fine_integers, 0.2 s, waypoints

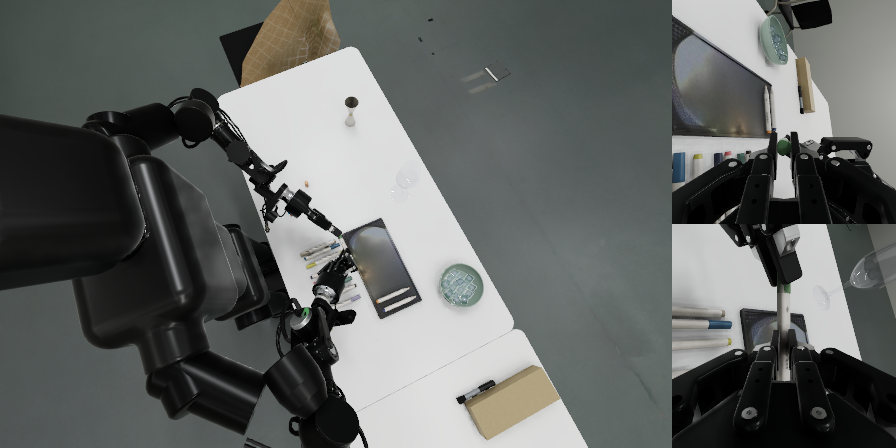R 357 -109 122, 62 54 -57, 75 -18 64, 11. L 357 -43 139, 51 -82 -27, -9 -36 93, 14. Camera 266 -243 1012, 11 25 -96, 91 -41 0
35679,-10944,12243,18867,19555,14174,1090,35743,-4322,13901,18670,2654,5719,1370

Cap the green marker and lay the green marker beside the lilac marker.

35405,-11583,11964,18841,19687,14107,496,35256,-3632,14103,18666,2657,5722,3040
